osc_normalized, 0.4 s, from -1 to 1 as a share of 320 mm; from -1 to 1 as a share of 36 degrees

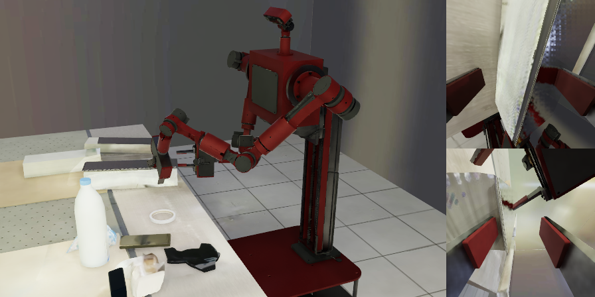R 479 -71 99, 96 -27 2, -2 0 100, 52. L 581 -45 68, -1 -58 -82, -1 -82 58, 92. Base. Head 0 45. Camera 1077 1843 875, -36 -87 -34, -92 38 0

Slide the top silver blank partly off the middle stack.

[0.000, 0.000, 0.000, 0.000, 0.000, 0.000, -0.10, -0.015, 0.004, 0.000, 0.000, 0.000, 0.000, -0.99, 0.000, 0.000, 0.000, 0.000, 0.000]
